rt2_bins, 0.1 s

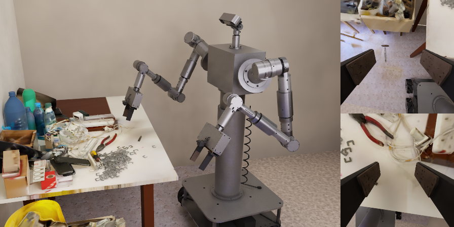R 501 -245 108, 37 2 -93, 4 -100 -1, 61. L 366 454 130, 57 2 -82, 2 -100 -2, 78. Camera 937 1677 839, -32 -88 -34, -94 34 0

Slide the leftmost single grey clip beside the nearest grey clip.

0 128 128 128 128 128 128 59 128 128 128 128 128 128 0
